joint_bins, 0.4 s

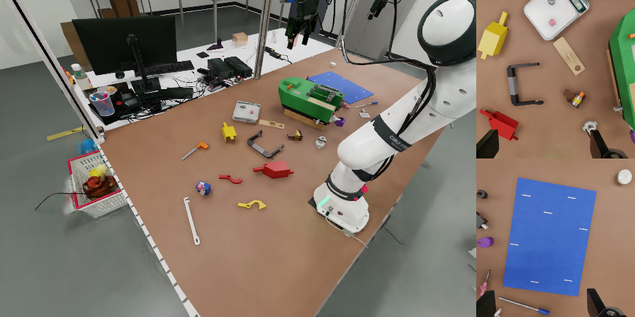R joints 8 -10 1 -104 -2 97 8, 509 -447 457, 8 -3 -100, 3 -100 3, 89. L joints -12 -16 -5 -107 -1 91 -15, 446 396 463, 0 0 -100, -1 -100 0, 89. Camera -50 1170 752, 47 -48 -74, -66 -75 7

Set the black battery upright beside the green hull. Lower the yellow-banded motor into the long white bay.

134 115 135 114 132 127 139 255 123 112 119 109 123 130 114 255
